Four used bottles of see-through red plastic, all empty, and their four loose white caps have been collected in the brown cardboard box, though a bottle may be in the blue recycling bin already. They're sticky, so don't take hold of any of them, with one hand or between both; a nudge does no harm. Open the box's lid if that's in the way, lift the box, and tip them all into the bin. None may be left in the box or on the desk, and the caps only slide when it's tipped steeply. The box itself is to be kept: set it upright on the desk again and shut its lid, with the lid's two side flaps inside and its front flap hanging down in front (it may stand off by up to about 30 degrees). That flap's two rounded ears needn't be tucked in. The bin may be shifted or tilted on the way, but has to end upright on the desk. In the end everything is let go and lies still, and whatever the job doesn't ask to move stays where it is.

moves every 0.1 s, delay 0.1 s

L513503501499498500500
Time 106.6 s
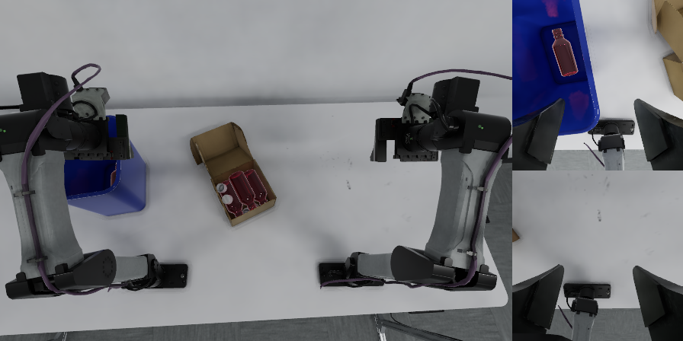C566 R588648324498589545600501502087 L411645324498588547600501502087

L527506503498496500500
L550511504498491499491
L564515506498486500491
L572518505501480500488
L572518506504476501493
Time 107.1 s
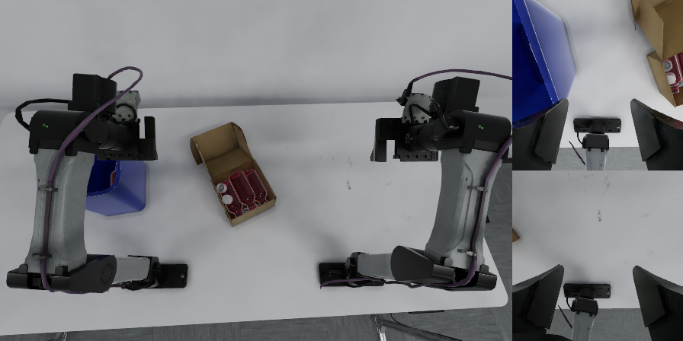C566 R588648324498589545600501502087 L430649324498590544600501501077

L571522507508473501490
L570523508511472501494
L570525506515472501490
L570524506518472500493
L569525505521473499489
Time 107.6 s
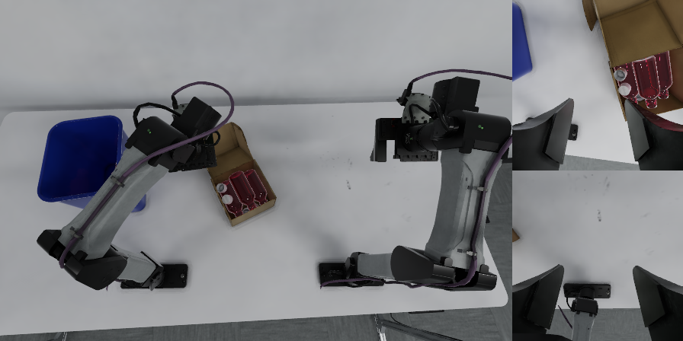C566 R588648324498589545600501502087 L467660323486586549598504521060

L569525505523474498493
L569524505525477497489
L571521505527479495493
L568517506526483493489
L564515505525486492493
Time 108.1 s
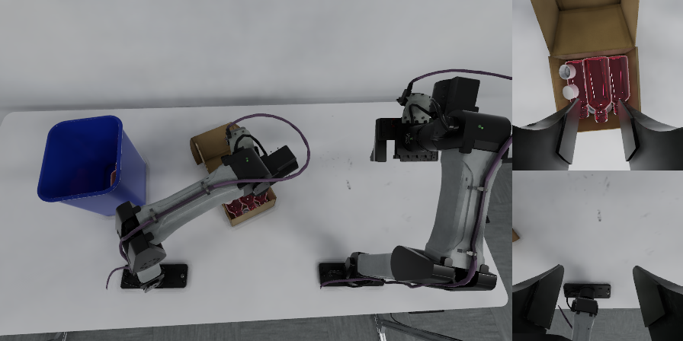C566 R588648324498589545600501502087 L498675321475573563592497540045

L549510506520489494492
L537505506516492495495
L517498506511494498500
L502494505507495501500
L494492504505497503500
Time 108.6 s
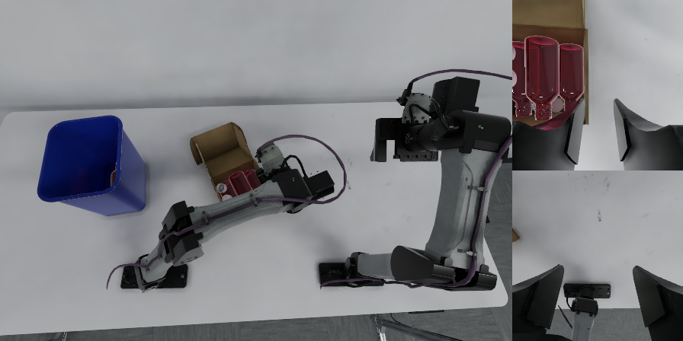C566 R588648324498589545600501502087 L515680323477565572587481545036

L492494502503498505500
L491497501502499506500
L491497501502499506500
L491498500502499506500
L493499499501499505500
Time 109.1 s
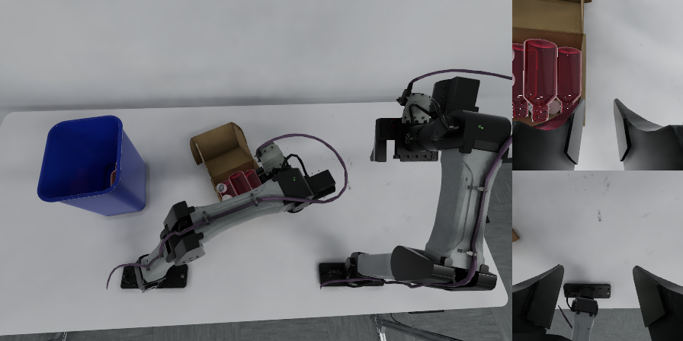C566 R588648324498589545600501502087 L515679323475563573586481546036

L496500499500500503500
L498500498
hold
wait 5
L499509499498501503500
L498518499497501507500
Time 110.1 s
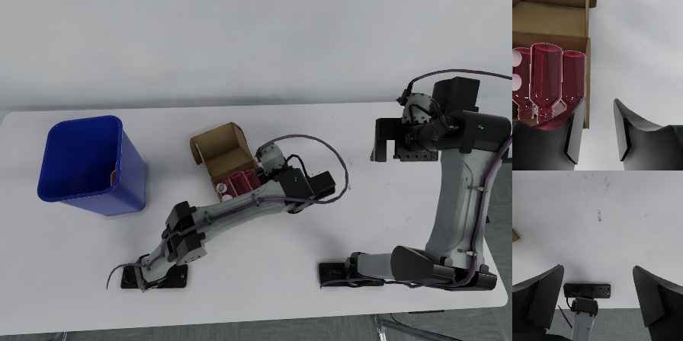C566 R588648324498589545600501502087 L513679323472562573587483547036

L498529499496501509500
L497538500495502511500
L497534500495502510500
L500530501496501507500
L503525503497501504500
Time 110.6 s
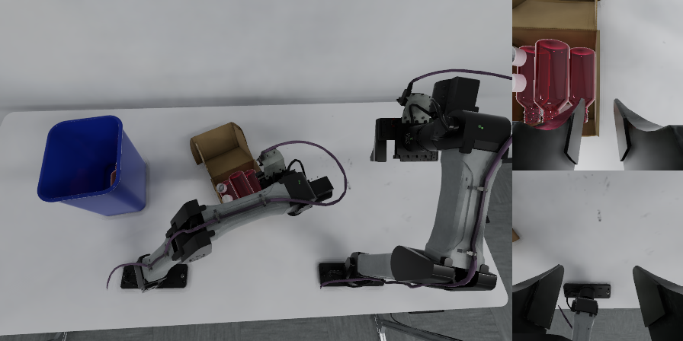C566 R588648324498589545600501502087 L511687322467562571588494547036

L503525503497501503500
L503523503498501502500
L503522504
L504520504498500501500
L504519505
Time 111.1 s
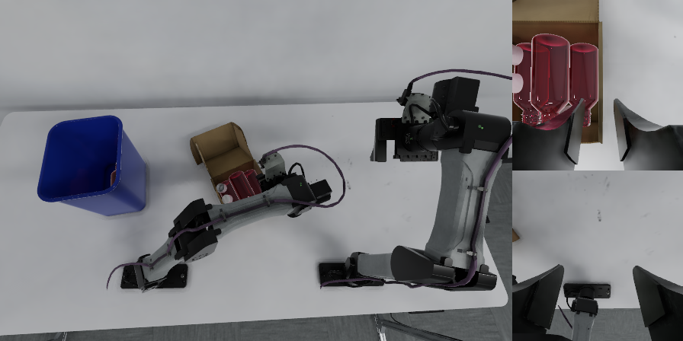C566 R588648324498589545600501502087 L511692322465562570589498546036

L504519505
L504518505498500501500
L503519504
L503517504
L503514504
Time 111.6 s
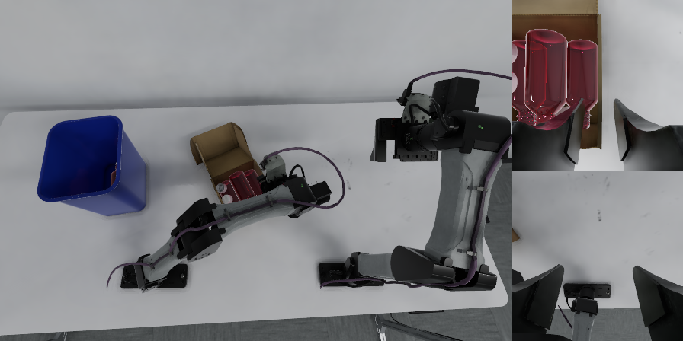C566 R588648324498589545600501502087 L511696322464562570589499546036

L503512503
L502511503
L502511503
L502512503
L502511502
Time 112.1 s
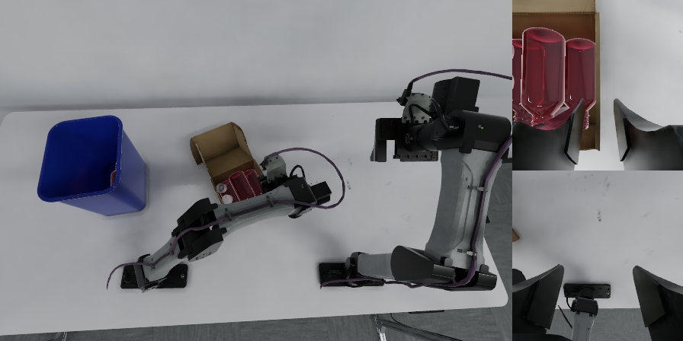C566 R588648324498589545600501502087 L512697323464562570589499546036

L501508501
L500504501
hold
hold
hold
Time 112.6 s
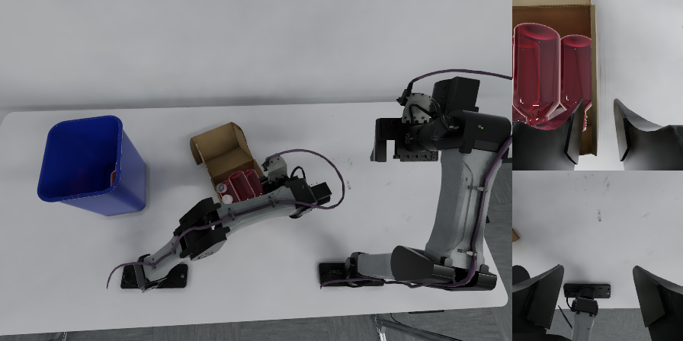C566 R588648324498589545600501502087 L513699323465562570589500545036

hold
hold
hold
hold
L497498498500500500488
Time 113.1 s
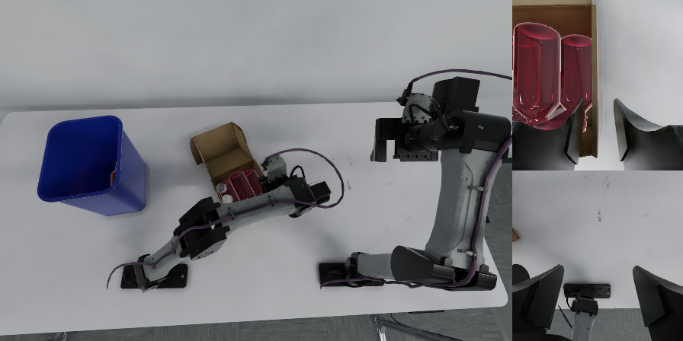C566 R588648324498589545600501502087 L512699323464563569589500545036

L495498497500500500488
L496497498500500500469
L499494499501500498476
L502493498501500497489
L500492497
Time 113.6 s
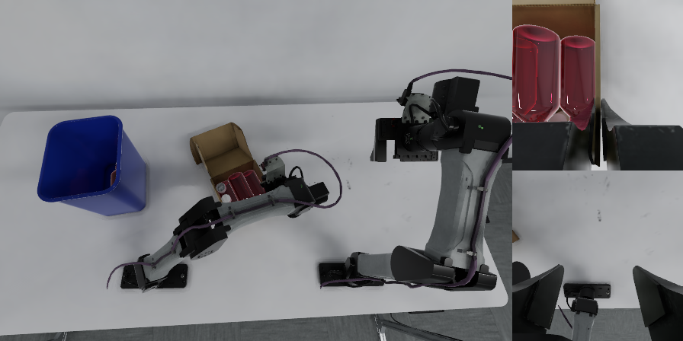C566 R588648324498589545600501502087 L511701323463562569589502546005

L500492497
L500492497
L500482497500504499496
L500471497500508500496
L493451501497510499496
L488433506496512498496
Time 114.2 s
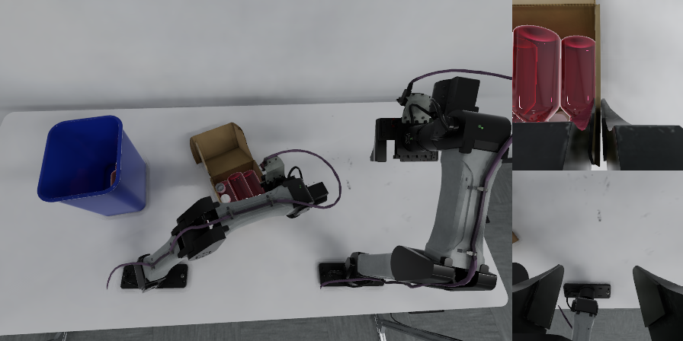C566 R588648324498589545600501502087 L511699322465564568590504542005

L477416513496512495496
L465408519496511494496
L456409521496510493496
L452413519495511492496
L450417514496512491496
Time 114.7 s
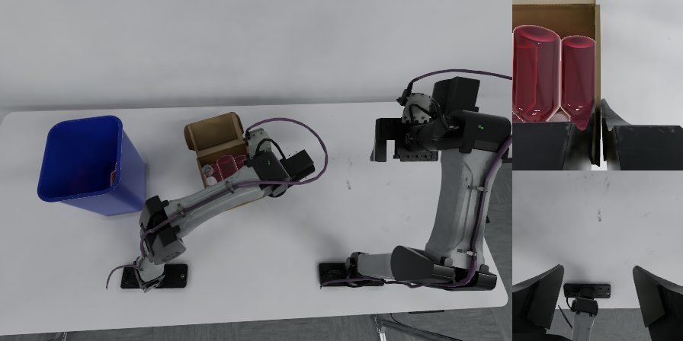C566 R588648324498589545600501502087 L501675327478573565594497535005

L448419511497513490496
L445420508500513488496
L444421506502513486496
L443423504505512484496
L444424502508512483496
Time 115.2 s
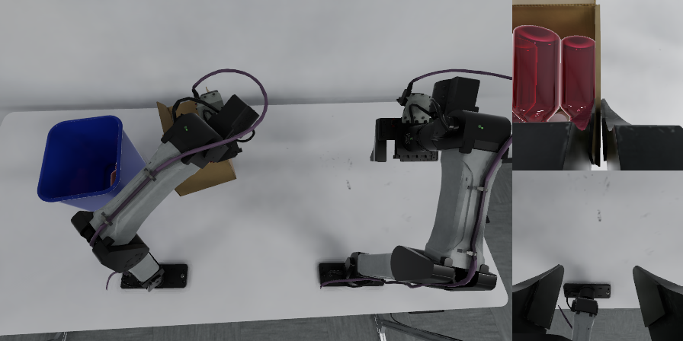C566 R588648324498589545600501502087 L477650333494579561595485528005

L445425500512511481496
L447425499515510479496
L447426498519507476496
L448424498523505474496
L455427498525503473496
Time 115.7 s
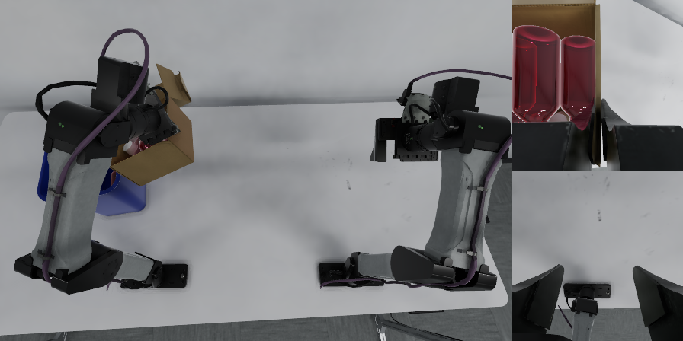C566 R588648324498589545600501502087 L449630334511575566588462529005

L463428501528503473496
L478437504527503477496
L485445506525503482496
L499456507521505490496
L506461508519506494496
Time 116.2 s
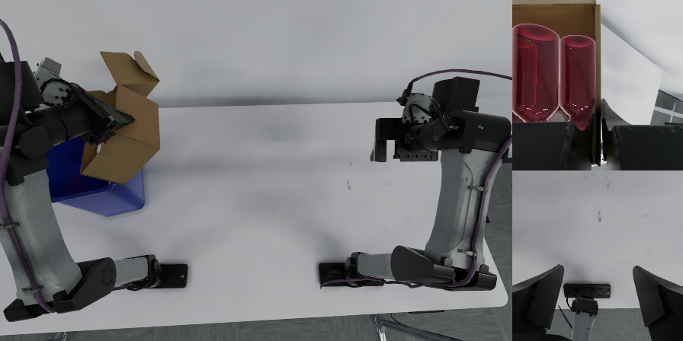C566 R588648324498589545600501502087 L429617331523559577569435530005

L509464508518506497496
L508465508518505498496
L506465508517504499496
L505465508517503499496
L504466507517502500496
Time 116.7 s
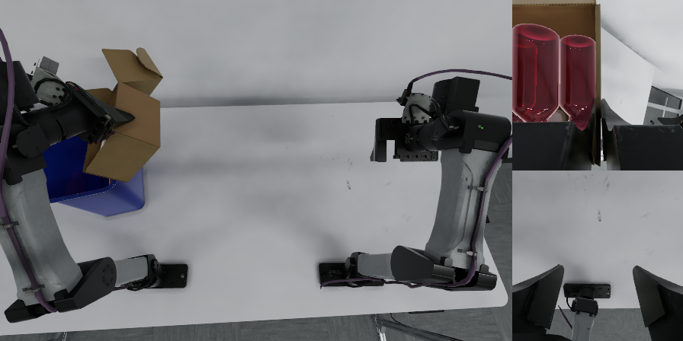C566 R588648324498589545600501502087 L431616332528557577568432526005

L502469506515501500496
L501473505513501501496
L499481506510500501496
L498490506506500501496
L497497505
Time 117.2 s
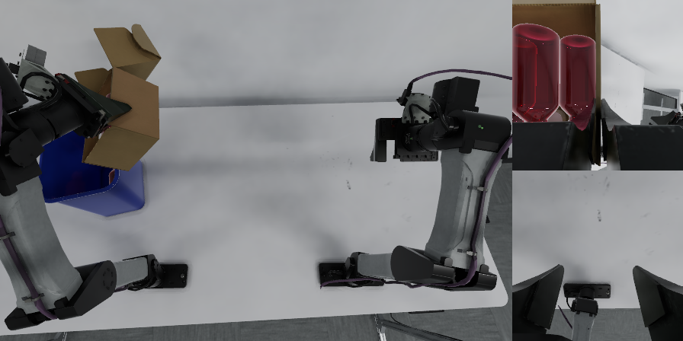C566 R588648324498589545600501502087 L432607333529546584569429515005

L498502504
L499503502
L499504502
L499504502
L499504502
L499504502
L499504502
L499504502
L499504502
L499504502
L499504502
L499504502
L500504502
L500503502
L500502501
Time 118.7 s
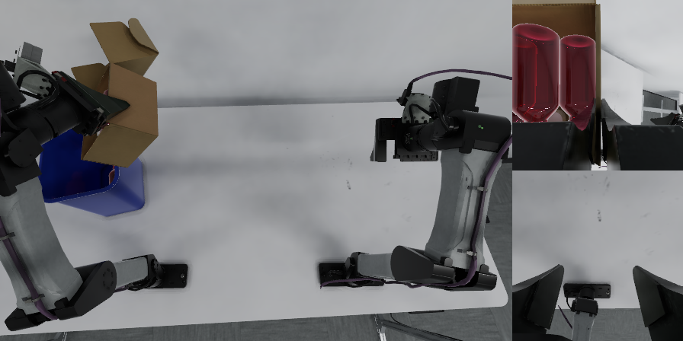C566 R588648324498589545600501502087 L432607333529545584569429515005

hold
hold
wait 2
L493499501501496497496
L486497503501493494496
L473493505504489488496
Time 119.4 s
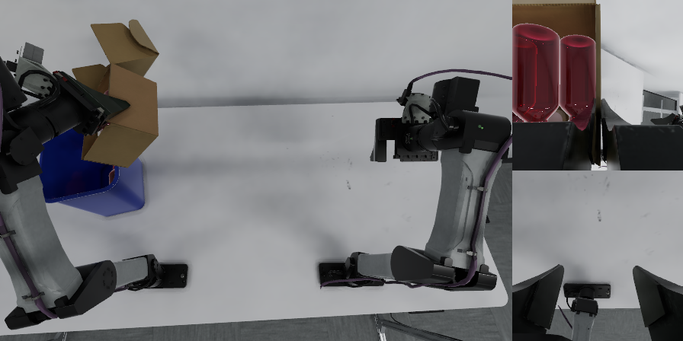C566 R588648324498589545600501502087 L431609334528546584568428517005

L467484505508487483496
L465479504512488478496
L469473502515491476496
L473470499517492476496
L473472499517491476496
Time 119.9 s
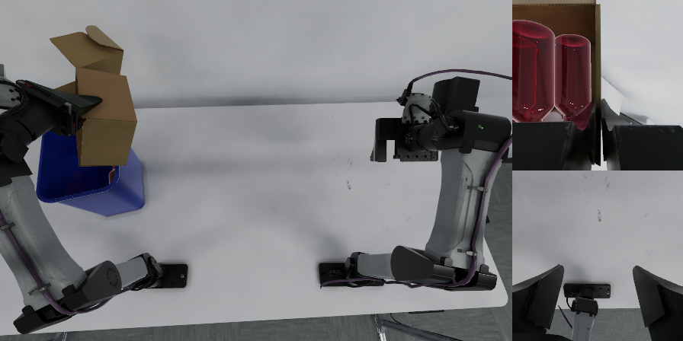C566 R588648324498589545600501502087 L413610338519538591544414526005

L474475497517489477496
L475475495517487478496
L475475492518485480496
L475474491518483482496
L476472488519482484496
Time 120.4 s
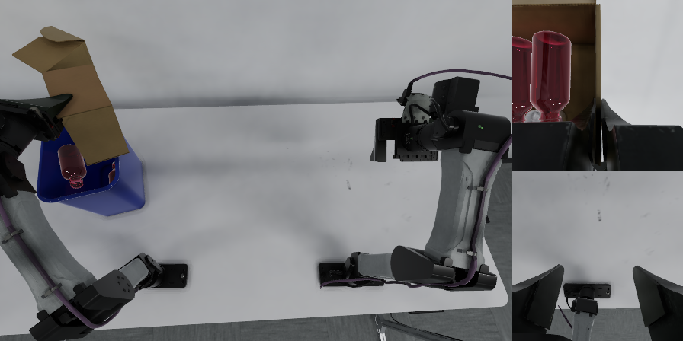C566 R588648324498589545600501502087 L397610339506518598510402518005

L476469486520480485496
L476469483521477487496
L475469481522476487496
L476469478522475488496
L476469475523474489496
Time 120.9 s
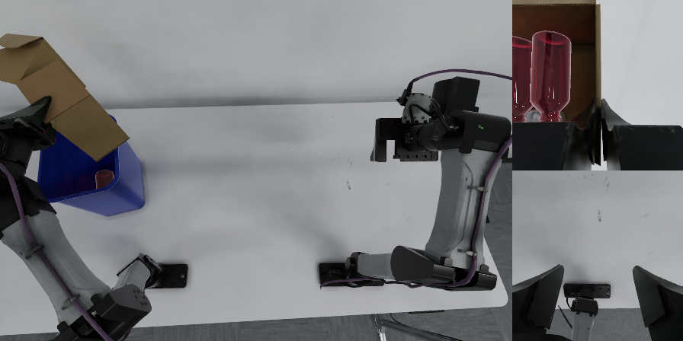C566 R588648324498589545600501502087 L389609335486503599491400502005

L477469471524473490496
L479469468525472491496
L482468465526473492496
L485467463527473493496
L490468460529475494496
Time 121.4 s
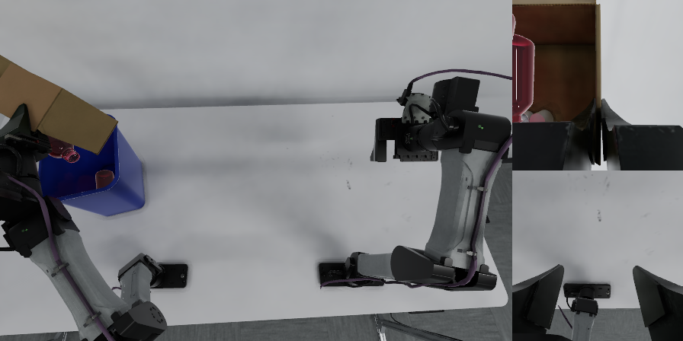C566 R588648324498589545600501502087 L382606327457487589483404478005

L492469458530475494496
L493472455531476494496
L494473453532476494496
L495477451533478494496
L496478450534480493496
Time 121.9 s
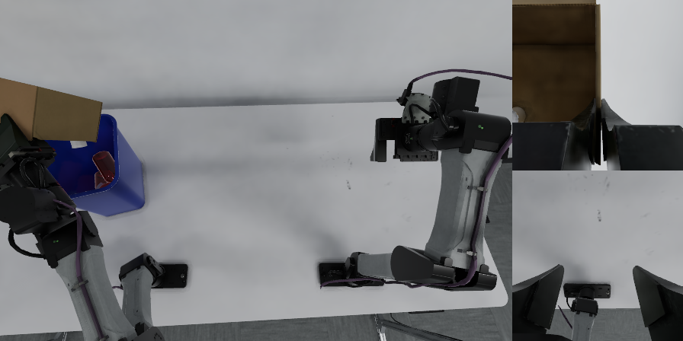C566 R588648324498589545600501502087 L382602317436467569488415448005

L496479451534483494496
L497479452534486494496
L497481458530490495496
L499483464526493496496
L499487474518496497496
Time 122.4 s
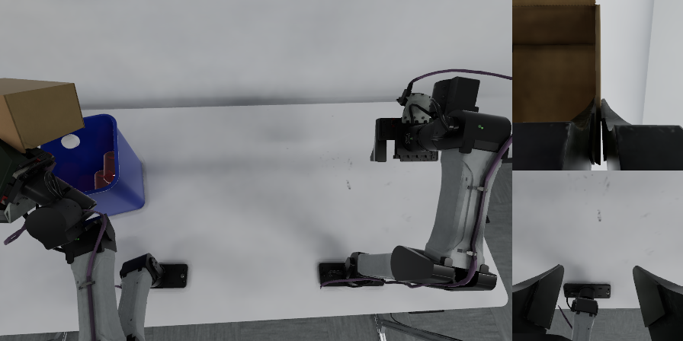C566 R588648324498589545600501502087 L382597305425450543496438422005

L500494485511498497496
L500499492505500497496
L500503498502501497496
L500505501
L500505503
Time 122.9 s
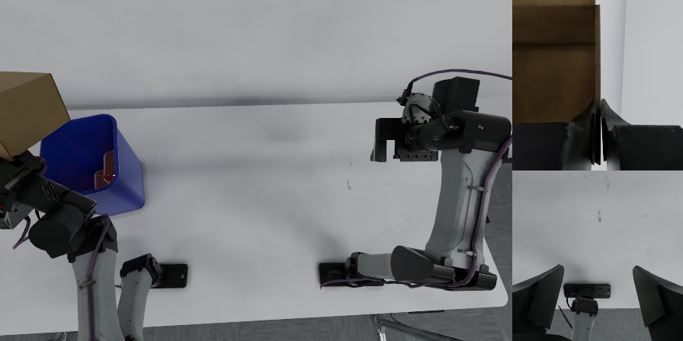C566 R588648324498589545600501502087 L382593298423445532499450413005

L500505503
L499505504
L499505505
L499504504497500499496
L499504504497500500496
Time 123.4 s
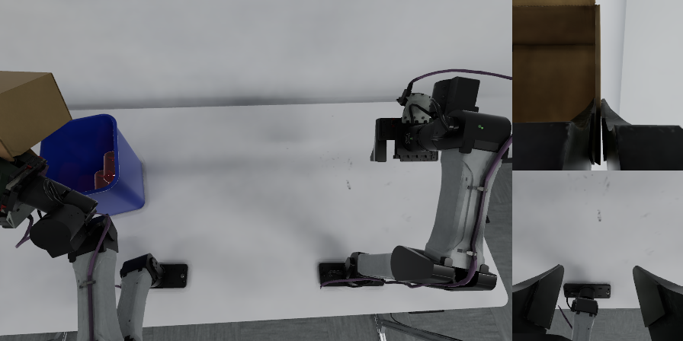C566 R588648324498589545600501502087 L382594299422446533497451413005

L499503503
L500502502
hold
hold
hold
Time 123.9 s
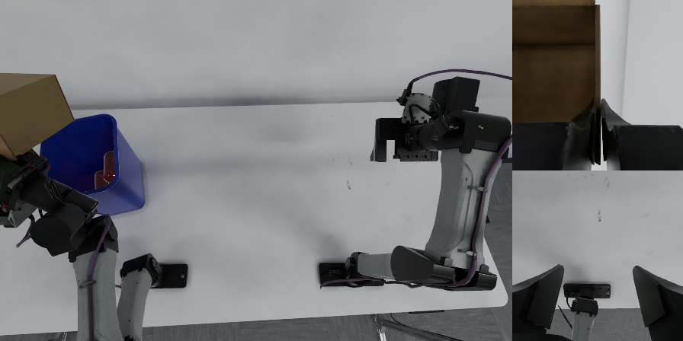C566 R588648324498589545600501502087 L382595300422448534497449414005

hold
L510496504495502504496
L519494508490503508496
L537491515482506516496
L551487520476509523496
L562488523472511528496
L566489524471511532496
R491506508501499506494 L568493523472512535496
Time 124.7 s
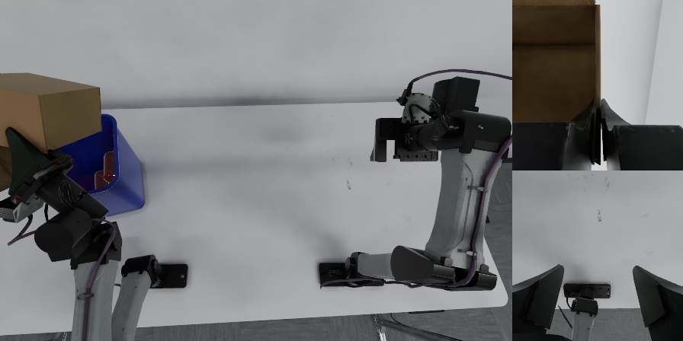C566 R588648324498589545600501502087 L397595308437446557497429430005

R482513516503499512494 L567497521472512536496
R464525530505497523484 L567504519473512537496
R450532542507496533487 L567508517475512538496
R439532550510495540480 L565514515477513539496
R433530555511494544487 L563517512478513539496
